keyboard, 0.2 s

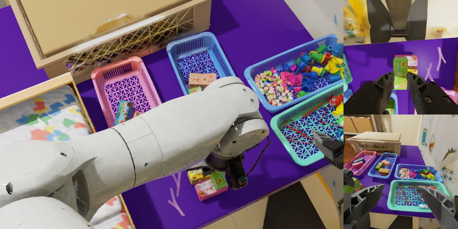R 308 696 316, -38 58 72, 88 -1 47, 79. L 88 796 265, 0 100 -1, -94 -1 -35, 22. Camera 869, -1 90 44, 100 1 0

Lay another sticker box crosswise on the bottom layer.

L> f7 w1 l1 x4
